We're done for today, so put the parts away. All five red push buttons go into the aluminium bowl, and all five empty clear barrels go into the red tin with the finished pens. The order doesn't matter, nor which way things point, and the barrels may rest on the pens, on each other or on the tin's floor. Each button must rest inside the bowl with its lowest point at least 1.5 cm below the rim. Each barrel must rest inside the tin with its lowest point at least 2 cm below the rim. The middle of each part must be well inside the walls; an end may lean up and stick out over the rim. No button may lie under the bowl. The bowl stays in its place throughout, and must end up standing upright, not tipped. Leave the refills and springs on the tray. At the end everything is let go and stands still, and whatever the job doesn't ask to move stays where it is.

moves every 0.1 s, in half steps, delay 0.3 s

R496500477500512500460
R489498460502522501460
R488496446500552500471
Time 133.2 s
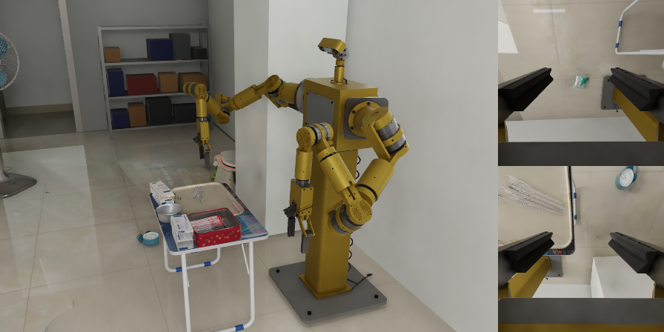C520 R444690782502600499465501594091e466637826 L542687569497600502467498594092e581641542

R486494439499582502491e492492446
R491498443499586502500e496492454
R491500454502586501500
R491504456500588500500
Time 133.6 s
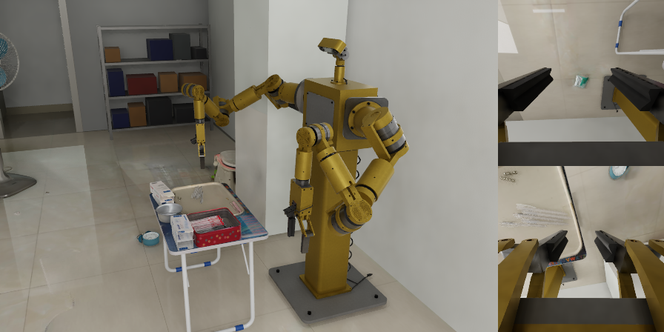C520 R442690774502600500499500600049e465638818 L542687569497600502467498594092e581641542

R495508456500586500500
R496518458500586500500e511510459
R494524457500586500500e511512464
R493542472500586500500
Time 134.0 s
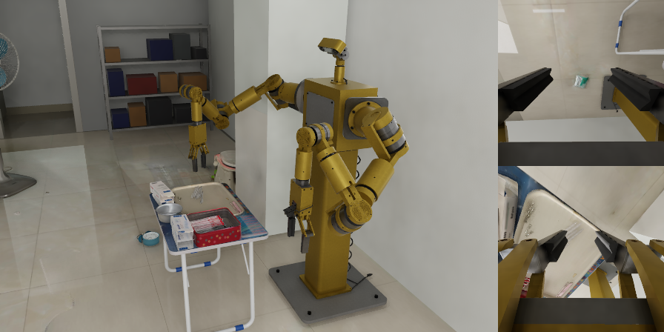C520 R439691763500600501571499571050e466639806 L542687569497600502467498594092e581641542

R500556477500586500500
R505556491500550500500
R507548498498512499500
R502528505
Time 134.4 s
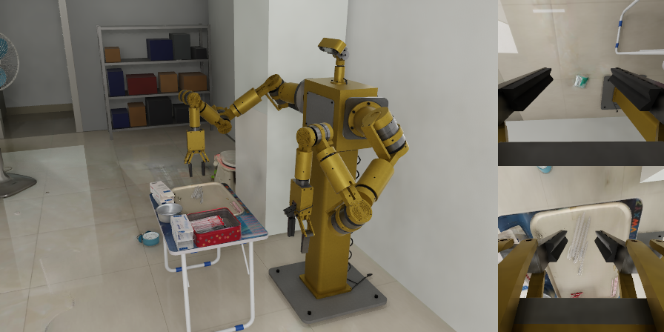C520 R437699756499600501600501507050e470643799 L542687569497600502467498594092e581641542

R502508505
hold
R499500504
R499500504
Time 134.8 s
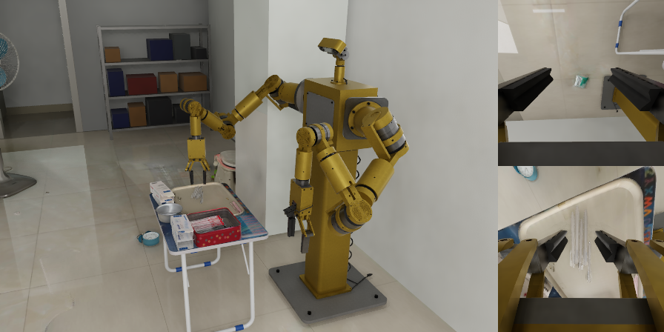C520 R439705755500600500600500502050e473648797 L542687569497600502467498594092e581641542

R499498504
Re495494509
hold
R498500506
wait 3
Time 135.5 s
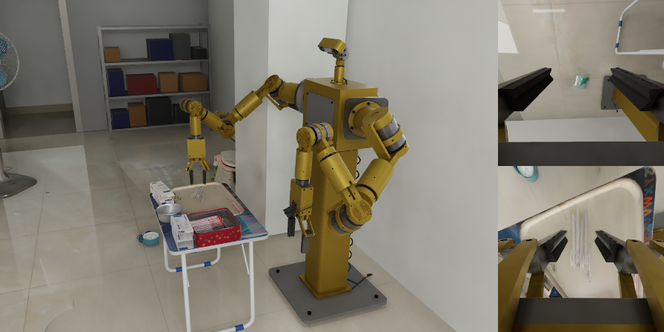C520 R438705755500600500600500502050e473648798 L542687569497600502467498594092e581641542

hold
hold
hold
R498514495
R499530491
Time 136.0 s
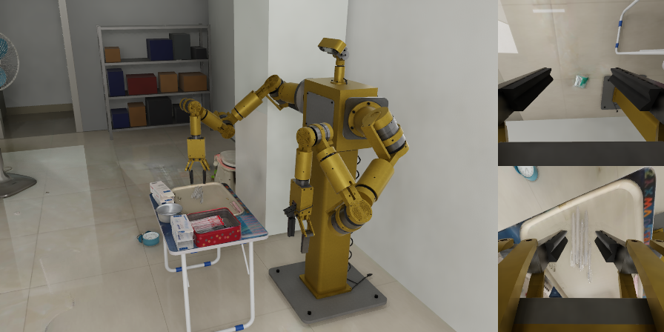C520 R438705755500600500600500502050e473648798 L542687569497600502467498594092e581641542

R501538492
R500542494
R501534498
R503524499
R502512501
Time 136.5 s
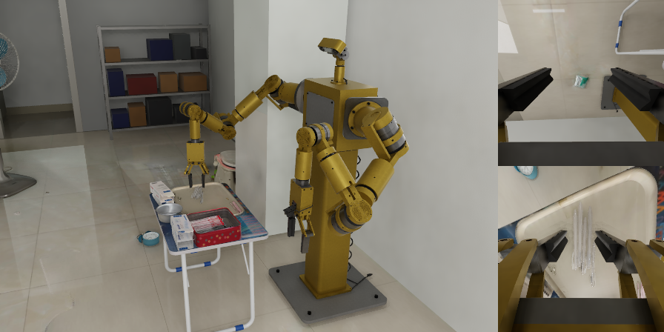C520 R437712754499600499600501501050e474650799 L542687569497600502467498594092e581641542

R502502501
hold
hold
R500500500502500501495
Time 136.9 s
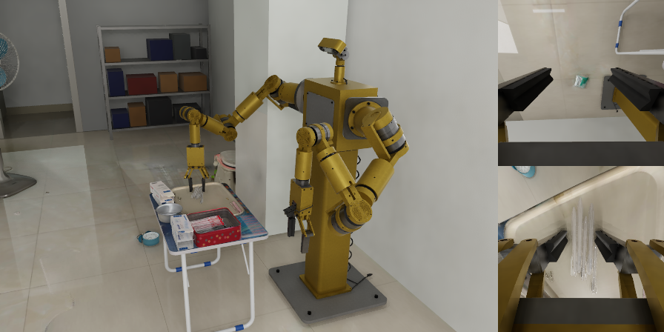C520 R437715754500600500600500501050e475652799 L542687569497600502467498594092e581641542

R500498500502500501495
R501496498500498500492
R500498500500500500492
R500500500500500500492
R500500500500500500492
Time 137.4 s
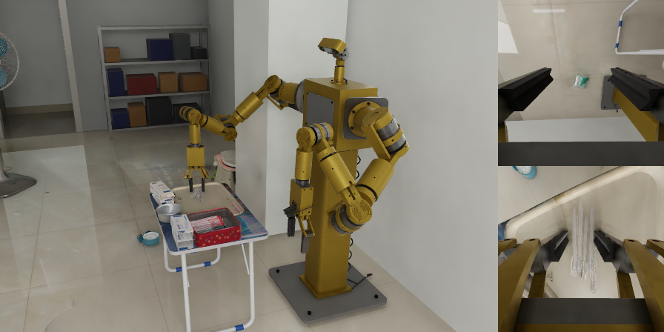C520 R437715754499600500600501502045e475651799 L542687569497600502467498594092e581641542

R499500502500500500492
R502500501501500498495
R502500501503500499495
R500500500502500501506
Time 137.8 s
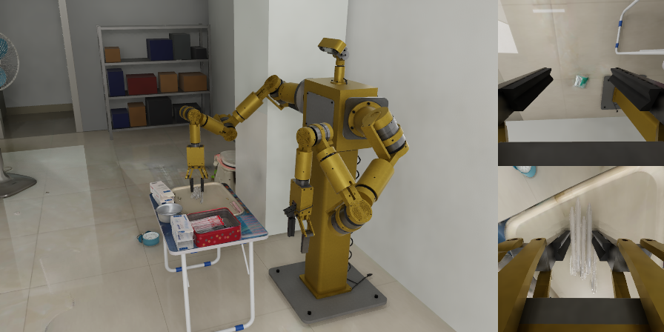C520 R437714753499600500600501502038e475651799 L542687569497600502467498594092e581641542

hold
R502486494
R502472488
R509464448495490502500
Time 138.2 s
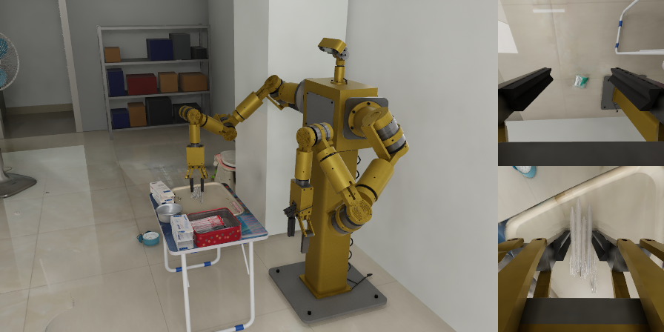C520 R437714754500600500600500502038e475650798 L542687569497600502467498594092e581641542

R517464413492482504500
R526468390490474505500
R528470378488468508500
R531472375488464510500
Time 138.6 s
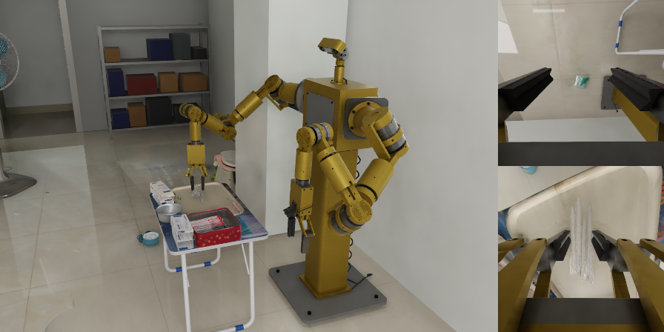C520 R439710747499600499600501506038e475649794 L542687569497600502467498594092e581641542

R534472374488460510500
R533472376487458512500
R532472378486456514500
R530474379488458515500
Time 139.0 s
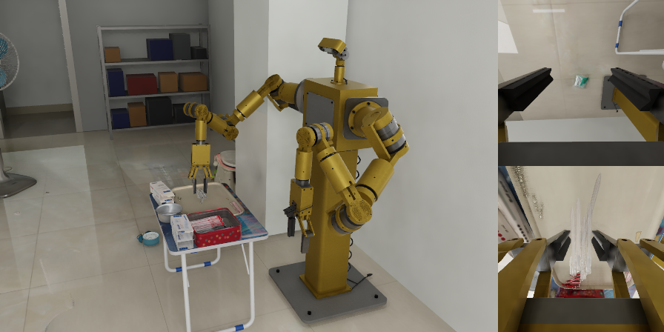C520 R445703719494599488594510534038e478645780 L542687569497600502467498594092e581641542

R530474379489458517500
R532472380489458517500
R532472380489460517500
R532474380490464520500
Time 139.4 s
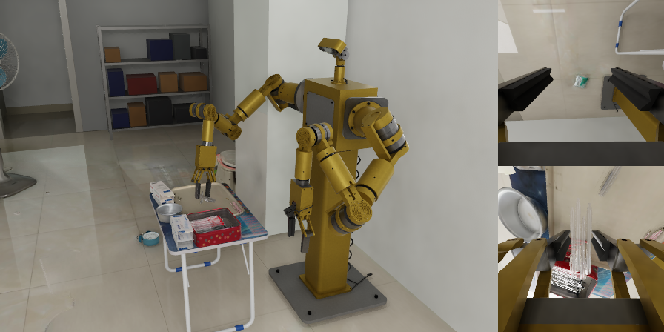C520 R451698693488596475576525561038e482641770 L542687569497600502467498594092e581641542

R534476380493466519500
R531498388494470515500
R525516396494476515500
R518542434496482511500
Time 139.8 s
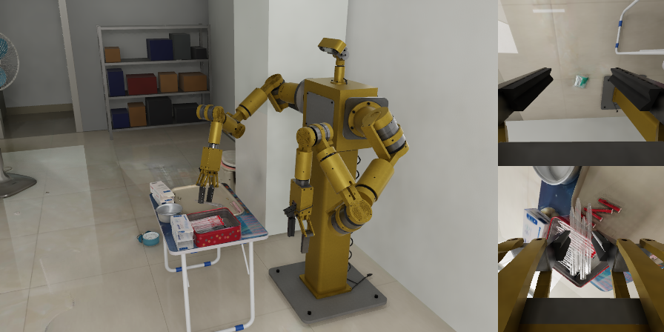C520 R457693667484592464551539577038e488636760 L542687569497600502467498594092e581641542

R512562468500488506500
R502554488
R501538496
R500518500
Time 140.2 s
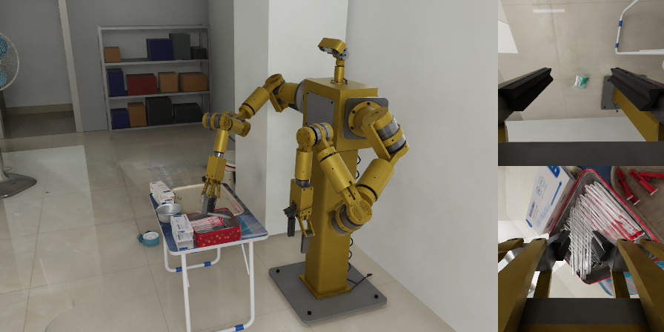C520 R459700651481589458536546581038e493633754 L542687569497600502467498594092e581641542

R499506502
hold
hold
hold
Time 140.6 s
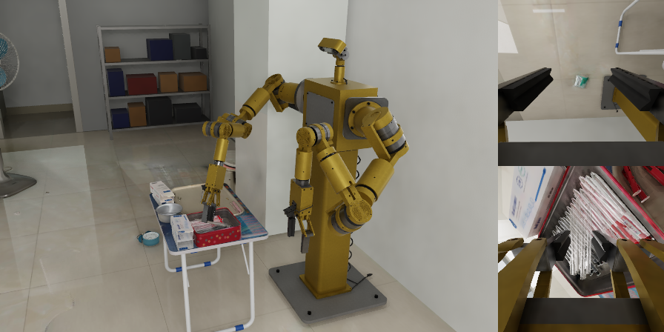C520 R459705651481589459536545581038e495635754 L542687569497600502467498594092e581641542

R500500500499498502516
R500500500499498502516
R499502502500500500512
hold
hold
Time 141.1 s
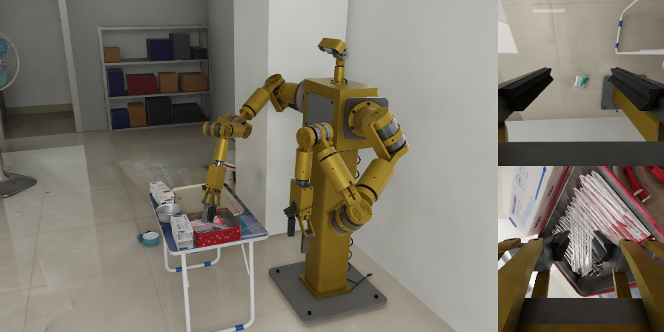C520 R460705650481589458535546582051e495635754 L542687569497600502467498594092e581641542

hold
hold
R500480504500502500500
R499462508501502498500
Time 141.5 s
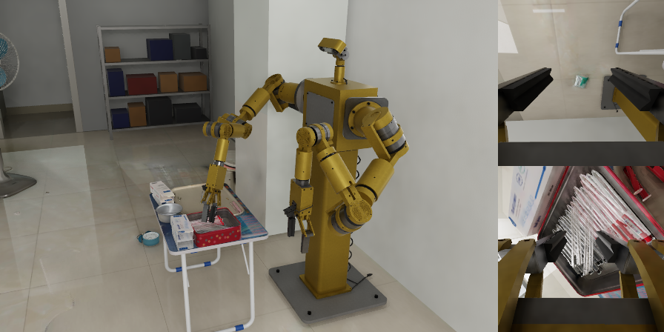C520 R460705650482589458535546582052e495635754 L542687569497600502467498594092e581641542

R495452530503510492500
R491446554504518489500
R481466585506528485500
R476490611509536482500
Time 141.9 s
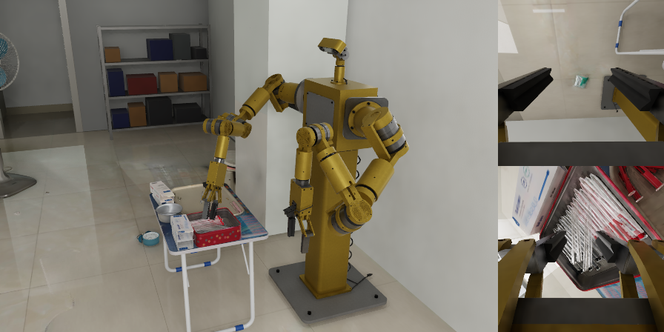C520 R461700654483590461540543581052e493635755 L542687569497600502467498594092e581641542

R469504619511542481500
R469512619512546479500
R472512617514548480500
R468514620516550480500
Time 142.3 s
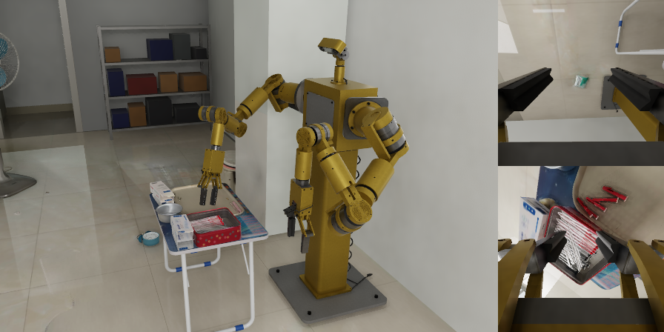C520 R457695675487595471565531570052e487635760 L542687569497600502467498594092e581641542

R471512619517548483500
R471512619516548485500
R472512616515544488500
R473514620516542491500
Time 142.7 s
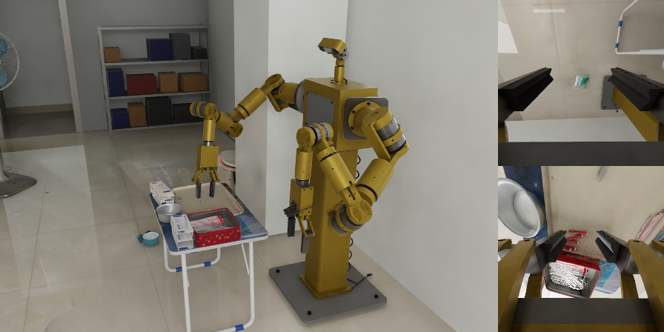C520 R452697698492598484587514547052e482637767 L542687569497600502467498594092e581641542

R476520606513532494500
R479526592508524495500
R487530557505514498500
R493532525
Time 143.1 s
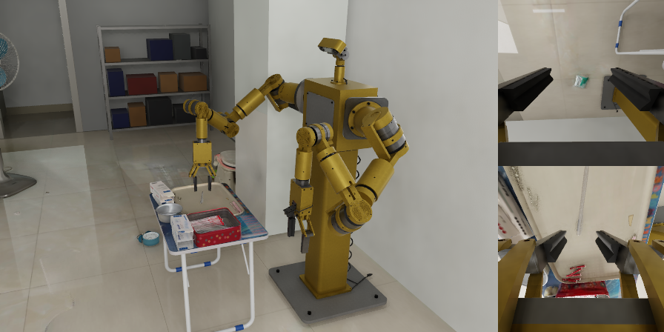C520 R446701725498600498599502515052e478640775 L542687569497600502467498594092e581641542

R499518508
R501506503
hold
hold
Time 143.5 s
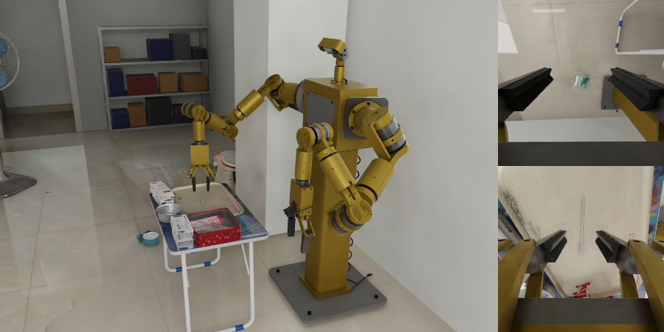C520 R445706733500600500600500508052e477644781 L542687569497600502467498594092e581641542

R500520500500500500470
R501540498499500497470
R502538501501500498481
R501530503
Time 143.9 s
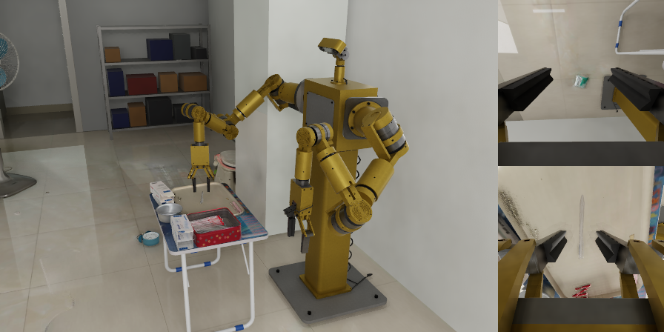C520 R444707732499600500600501508042e477645781 L542687569497600502467498594092e581641542

R502516501
R503506503
hold
hold
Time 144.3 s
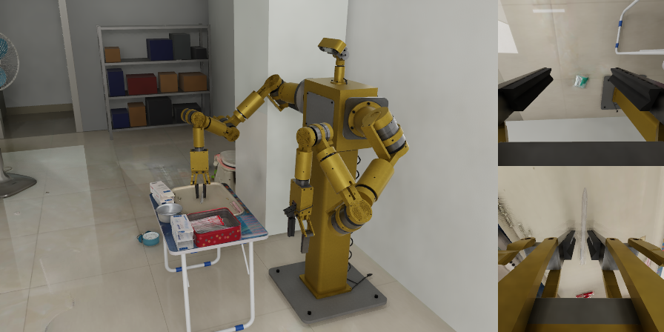C520 R444714732500600500600500508021e478647782 L542687569497600502467498594092e581641542

R500500500500500500495
R501500498498500499495
R498500499498500499492
R499500502500500500492
R500500500500500500493
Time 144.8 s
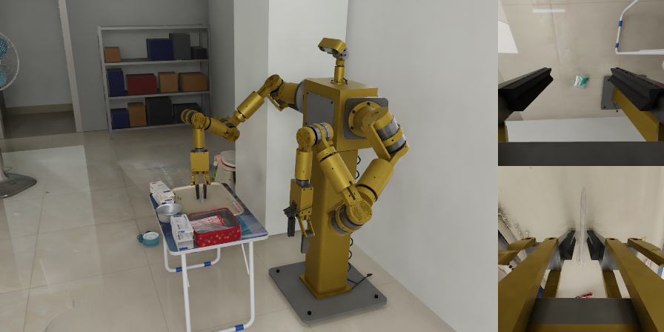C520 R445714733500600500600500508019e479647782 L542687569497600502467498594092e581641542

R501500498500500500495
R500500500500500500495
R500500500500500500495
R500500500500500500495
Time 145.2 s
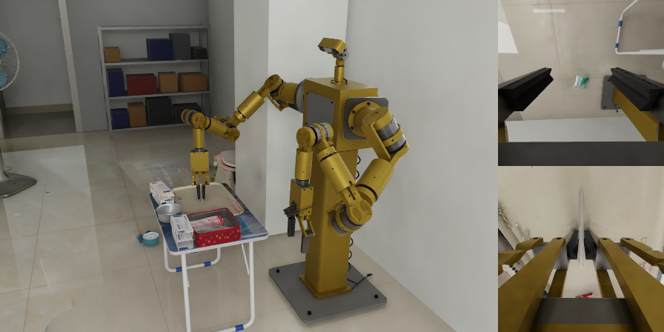C520 R444714732500600500600500508009e479648783 L542687569497600502467498594092e581641542

R501500498500500500506
hold
hold
hold
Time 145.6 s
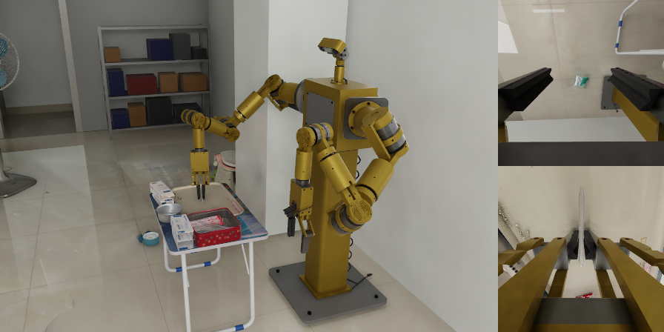C520 R444714732500600500600500508008e478647782 L542687569497600502467498594092e581641542

R500478500500498500500
R498458499499496502500
R507440464494486504500
R521432433492476504500
R533446399489466507500
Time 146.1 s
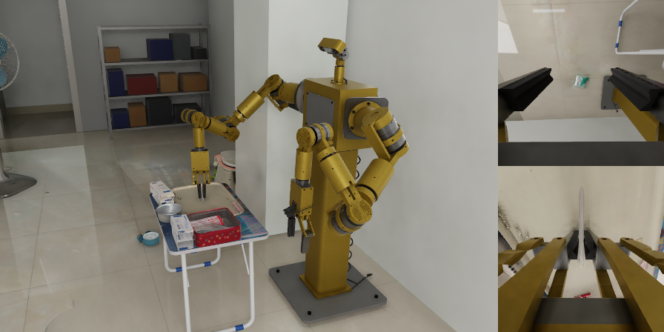C520 R445710733500600500600500510009e478646781 L542687569497600502467498594092e581641542

R539462378486458510500
R545472372486452510500
R545478372487450512500
R547478372486448516500
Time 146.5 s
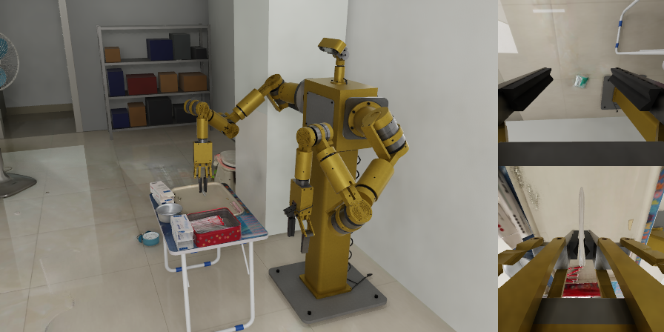C520 R450699714496600492594506533009e479640773 L542687569497600502467498594092e581641542

R548478375487446517500
R546480374489450517500
R546478374489454517500
R545498378490458515500
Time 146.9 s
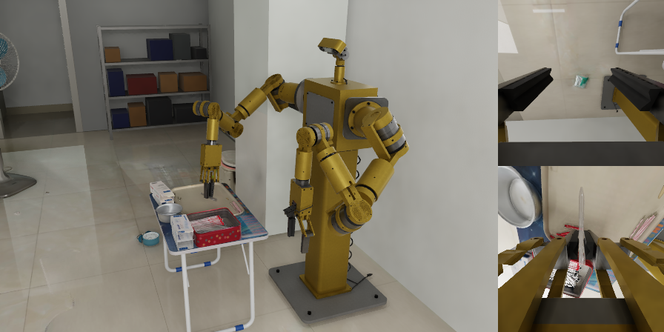C520 R459695687491597479572521566009e485636762 L542687569497600502467498594092e581641542

R540516387492464516500
R530544426496474511500
R517564459497482508500
R508558484499492504500
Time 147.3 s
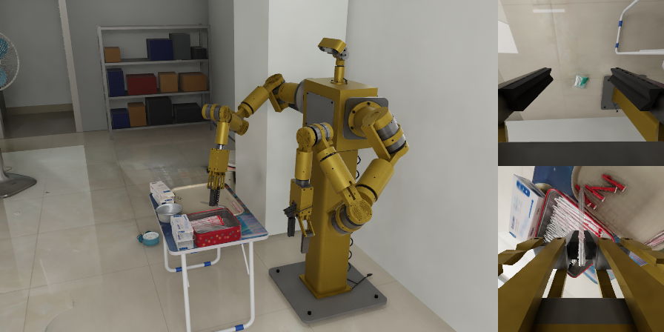C520 R467695661486594468545535583009e492632754 L542687569497600502467498594092e581641542

R505542498
R502522501
R502506501e496494500
Re494492500
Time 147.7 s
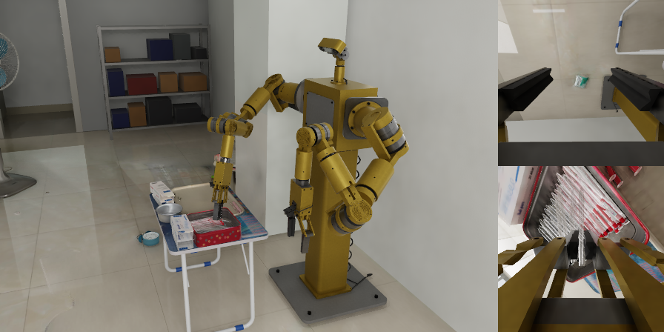C520 R469705656485593466537537585009e496634752 L542687569497600502467498594092e581641542

R496500500
hold
hold
hold
